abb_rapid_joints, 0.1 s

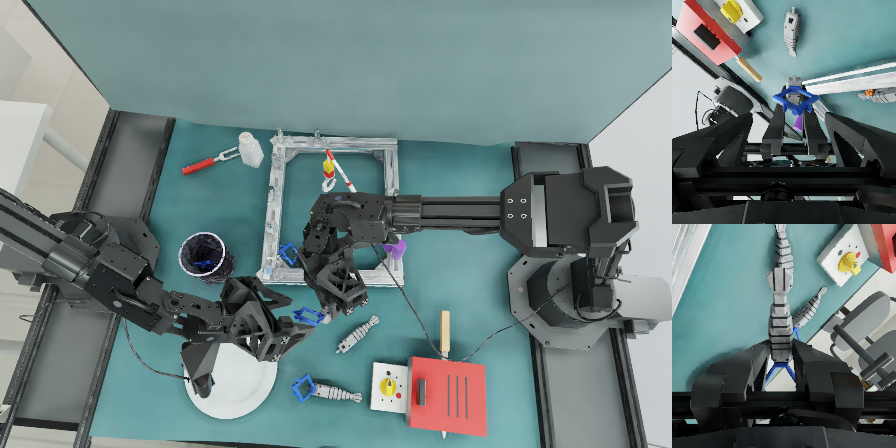R joints -5 28 -9 31 80 126, -74 -9 118, -53 -9 -84, -63 -62 47, 20. L joints -24 -5 32 50 33 66, -99 51 176, 12 -69 -71, 62 61 -49, 71. Camera -175 -21 802, 36 2 -93, 7 -100 1
T_ROB_R: MoveAbsJ [-4.8,28.1,-9.2,30.6,80.0,126.0], vmax, fine, tool0;
T_ROB_R: g_MoveTo 19.5;
T_ROB_L: MoveAbsJ [-24.0,-5.1,32.5,50.4,32.6,65.6], vmax, fine, tool0;
T_ROB_L: g_MoveTo 70.7;

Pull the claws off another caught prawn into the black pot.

T_ROB_R: MoveAbsJ [-5.1,27.9,-9.7,30.8,80.3,126.3], vmax, fine, tool0;
T_ROB_R: g_MoveTo 5.4;
T_ROB_L: MoveAbsJ [-23.2,-0.6,32.7,56.3,29.7,59.8], vmax, fine, tool0;
T_ROB_L: g_MoveTo 71.4;
